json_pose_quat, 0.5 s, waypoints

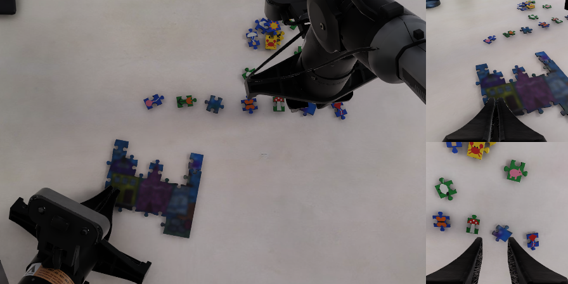R 334 -169 36, 1 1 -100, 18 -98 -1, 25. L 214 64 12, 78 -38 -50, -44 -90 -1, 2. Camera 19 -10 831, 31 -6 -95, -1 -100 6
{"right": {"position": [0.334, -0.169, 0.036], "rotation": [0.004, -0.996, -0.088, -0.005], "gripper": 0.025}, "left": {"position": [0.214, 0.064, 0.012], "rotation": [0.110, 0.844, -0.199, 0.486], "gripper": 0.002}}

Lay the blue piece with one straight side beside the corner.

{"right": {"position": [0.334, -0.172, 0.023], "rotation": [0.002, -0.981, 0.195, 0.004], "gripper": 0.024}, "left": {"position": [0.213, 0.065, 0.010], "rotation": [0.109, 0.846, -0.202, 0.481], "gripper": 0.001}}
